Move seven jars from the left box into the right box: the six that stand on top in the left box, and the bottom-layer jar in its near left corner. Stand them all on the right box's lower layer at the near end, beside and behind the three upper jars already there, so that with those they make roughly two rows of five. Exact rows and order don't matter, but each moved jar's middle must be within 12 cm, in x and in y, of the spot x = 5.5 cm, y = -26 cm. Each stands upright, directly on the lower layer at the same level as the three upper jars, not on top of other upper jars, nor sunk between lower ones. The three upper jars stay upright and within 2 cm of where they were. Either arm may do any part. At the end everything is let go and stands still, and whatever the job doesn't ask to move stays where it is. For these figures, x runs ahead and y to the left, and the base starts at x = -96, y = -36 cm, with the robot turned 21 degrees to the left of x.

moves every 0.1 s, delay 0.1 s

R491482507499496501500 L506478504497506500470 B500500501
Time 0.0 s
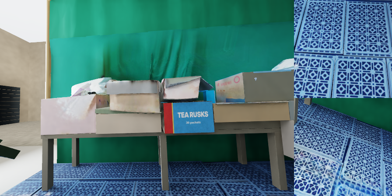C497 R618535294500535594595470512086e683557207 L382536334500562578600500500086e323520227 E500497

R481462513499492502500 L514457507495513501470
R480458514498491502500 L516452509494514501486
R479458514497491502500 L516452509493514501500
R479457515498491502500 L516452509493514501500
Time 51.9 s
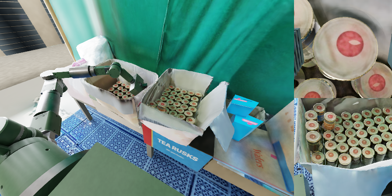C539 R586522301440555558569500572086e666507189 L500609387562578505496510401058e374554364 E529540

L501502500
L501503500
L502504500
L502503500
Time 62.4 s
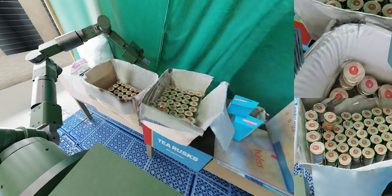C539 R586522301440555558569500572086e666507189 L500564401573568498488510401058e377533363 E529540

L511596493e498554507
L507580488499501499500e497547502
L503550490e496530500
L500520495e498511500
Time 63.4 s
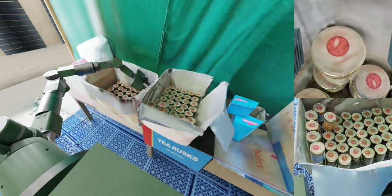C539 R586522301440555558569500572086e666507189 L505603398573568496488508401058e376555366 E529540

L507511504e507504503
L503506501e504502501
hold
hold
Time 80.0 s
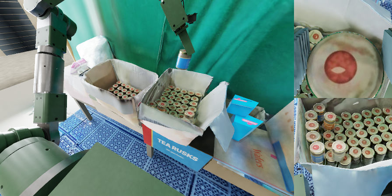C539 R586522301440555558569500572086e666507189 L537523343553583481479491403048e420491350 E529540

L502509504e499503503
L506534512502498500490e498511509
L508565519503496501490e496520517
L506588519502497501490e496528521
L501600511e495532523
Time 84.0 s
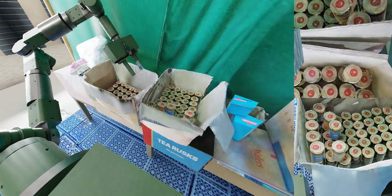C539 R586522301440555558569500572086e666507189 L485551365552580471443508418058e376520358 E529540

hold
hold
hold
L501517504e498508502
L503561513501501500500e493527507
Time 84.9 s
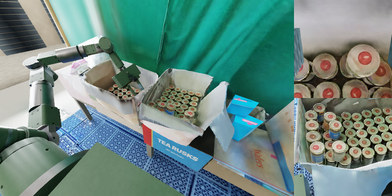C539 R586522301440555558569500572086e666507189 L485588369552580470439511422058e370537361 E529540

L495528493e495513499
L499505499
hold
hold
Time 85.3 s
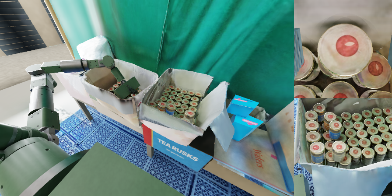C539 R586522301440555558569500572086e666507189 L482608366551580469437510423058e367545360 E529540

hold
L501504500500501500500e503501502
L503512498499504500500e506504504
L503514498499504500500e506506504
L501508498e503503502
L500502499
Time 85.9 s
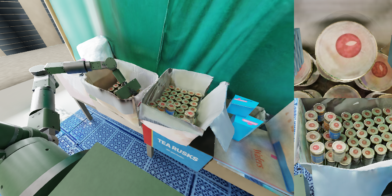C539 R586522301440555558569500572086e666507189 L483611366550580466434511426058e369546361 E529540

hold
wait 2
L501505499e501502501
L504513498e503505502
L505515497e504505502
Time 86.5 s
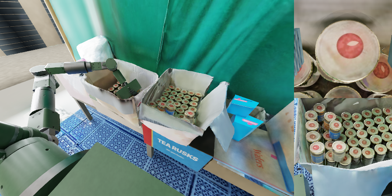C539 R586522301440555558569500572086e666507189 L484613366551580467434511426058e369547362 E529540

L502508497e502502501
hold
hold
hold
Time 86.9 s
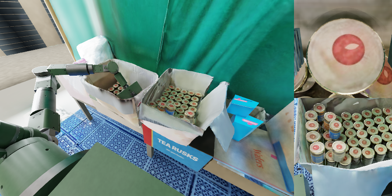C539 R586522301440555558569500572086e666507189 L485616365550580466434511426058e370548362 E529540

hold
L500500500500500500460
L500499500500500500460
L500499500500500500460
L500500500500500500460
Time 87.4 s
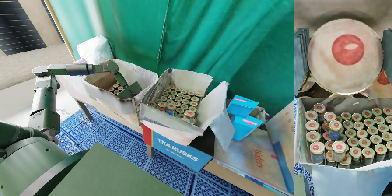C539 R586522301440555558569500572086e666507189 L485616365550580466434511426047e370548362 E529540

L500500500500500500460
L497490502
L493480505
L491470507
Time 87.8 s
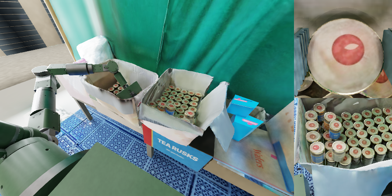C539 R586522301440555558569500572086e666507189 L483614365549580466433510426047e370547362 E529540

L490462508
L495461507500494499490
L499463506500488499490
L503466505500485499490
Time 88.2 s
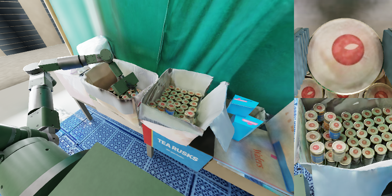C539 R586522301440555558569500572086e666507189 L480601367551580468436510424047e367543360 E529540

L507469505500482499490
L507470504501482499490
L507470504501483499490
L508470504500483499490
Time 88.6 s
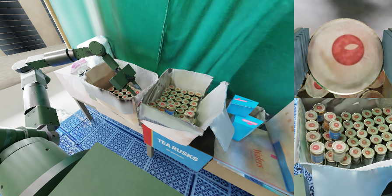C539 R586522301440555558569500572086e666507189 L483586369559579484462510408047e362538356 E529540

L508470504501482499490
L508470504501482499490
L508469503501483499490
L508470503501483499490
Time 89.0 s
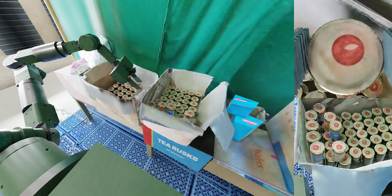C539 R586522301440555558569500572086e666507189 L486573371562578501490509401047e361531353 E529540

L508470503501483500490
L512471502501483500490
L515473500502483499490
L518476497502483499490
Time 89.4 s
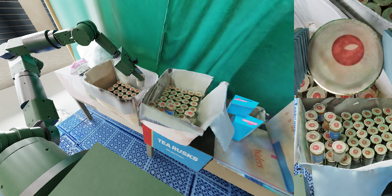C539 R586522301440555558569500572086e666507189 L490562373560578516515509402047e365522352 E529540

L521478495501482500490
L523481494501483500490
L524482494502483500490
L524483494501483500490
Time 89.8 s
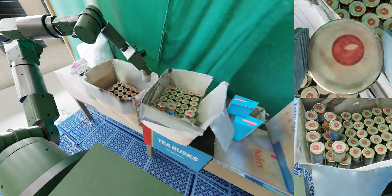C539 R586522301440555558569500572086e666507189 L500552371553577535545510411047e379504350 E529540

L524483493501483500490
L524483493502483500490
L524483493502483501490
L524483493501483501490
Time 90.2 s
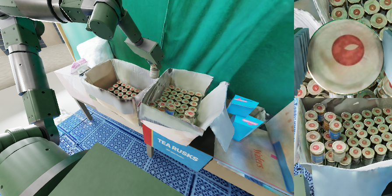C539 R586522301440555558569500572086e666507189 L510545368542577549567510427047e398487344 E529540

L524483493501483500490
L523483493501482500490
L524483492501482500490
L524484492501482501490
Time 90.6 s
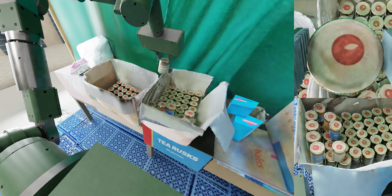C539 R586522301440555558569500572086e666507189 L520537366527576559585510448047e419476333 E529540

L524484493501483501490
L514491495501491500490
L503498498
hold
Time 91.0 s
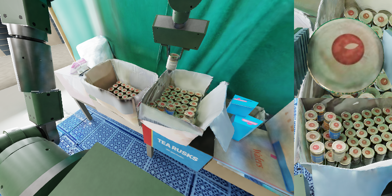C539 R586522301440555558569500572086e666507189 L528533363515576564593511465047e435471323 E529540

hold
hold
L500503501500498500490e503501501
L499512503499495500490e508504504
L497524507497491500490e514508508
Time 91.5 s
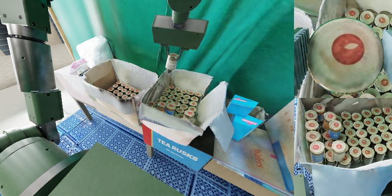C539 R586522301440555558569500572086e666507189 L527533364513576564594511468047e436472324 E529540

L496536508496486501490e521513511
L494544508496482501490e527517514
L492550507497481501490e529521515
L491553506498480502490e531524516
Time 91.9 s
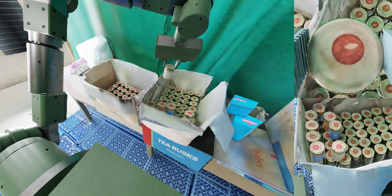C539 R586522301440555558569500572086e666507189 L525549367499579562599509490047e445478328 E529540

L489554504500479502490e533527515
L488553501501479502490e532528514
L488550498502481502490e530529512
L489545497503483502490e528528510
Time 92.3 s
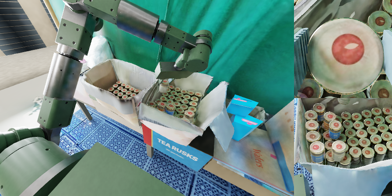C539 R586522301440555558569500572086e666507189 L521569369480579558598511519047e457487334 E529540

L489539496503485502490e524526508
L491532495503488502490e520523506
L493523496503492502490e515518504
L496513498502495501490e508510502
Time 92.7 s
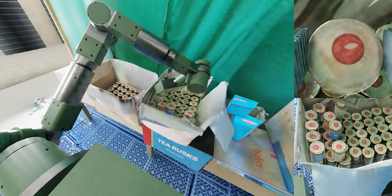C539 R586522301440555558569500572086e666507189 L516587367464575555589511543047e467499338 E529540

L498505499e503504501
hold
hold
hold
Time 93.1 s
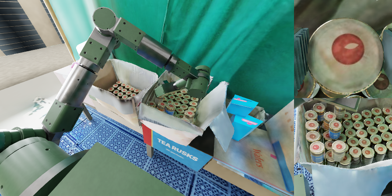C539 R586522301440555558569500572086e666507189 L515590367461574555588511547047e469501339 E529540

hold
L500501499
L499502498
L499503498
L499502498
L499502498
L499503498
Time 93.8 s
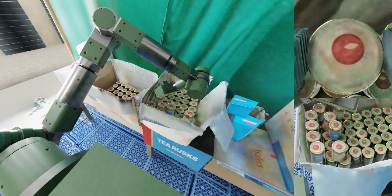C539 R586522301440555558569500572086e666507189 L515591366461574555588511547047e469501339 E529540

L498503498
L499503497
L499503498
L499503498
